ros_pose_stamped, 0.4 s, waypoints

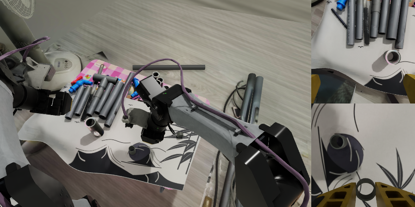R 273 89 90, 4 29 -96, 99 -10 1, 21. L 276 378 224, 46 1 -89, -2 -100 -1, 94. Camera -11 32 701, 56 7 -83, 12 -99 0
right_pose: {position: {x: 0.2729, y: 0.0890, z: 0.0896}, orientation: {x: -0.735, y: -0.662, z: -0.112, w: 0.097}}
right_gripper: {position: 0.0210}
left_pose: {position: {x: 0.2757, y: 0.3781, z: 0.2236}, orientation: {x: -0.971, y: 0.010, z: -0.239, w: 0.005}}
left_gripper: {position: 0.0944}

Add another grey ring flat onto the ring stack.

right_pose: {position: {x: 0.2523, y: 0.1232, z: 0.0980}, orientation: {x: -0.750, y: -0.643, z: -0.134, w: 0.081}}
right_gripper: {position: 0.0102}
left_pose: {position: {x: 0.2757, y: 0.3780, z: 0.2237}, orientation: {x: -0.971, y: 0.010, z: -0.239, w: 0.005}}
